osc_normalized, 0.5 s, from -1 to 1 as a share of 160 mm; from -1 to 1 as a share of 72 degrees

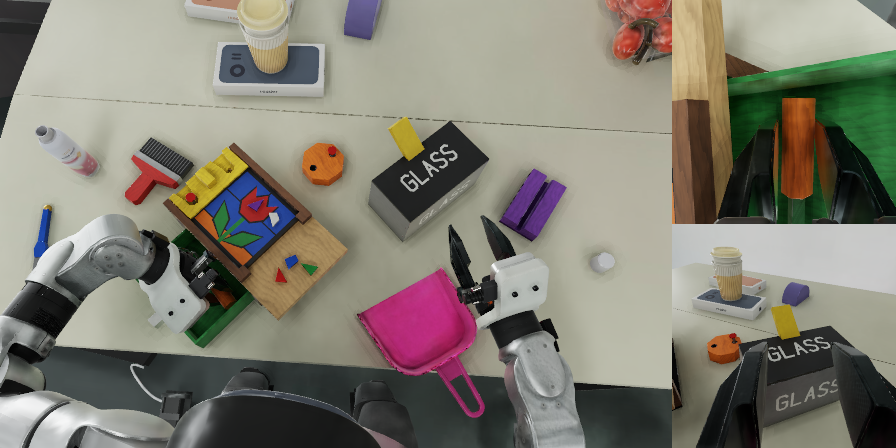R 288 -140 181, 89 46 -5, 46 -89 4, 33. L 193 157 35, -7 -58 -81, -72 59 -37, 18. Camera 70 -22 728, 34 6 -94, 16 -99 0

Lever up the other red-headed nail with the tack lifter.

[0.000, 0.000, 0.000, 0.000, 0.000, 0.000, 0.16, -0.002, -0.005, 0.002, 0.000, 0.000, 0.000, 1.00]
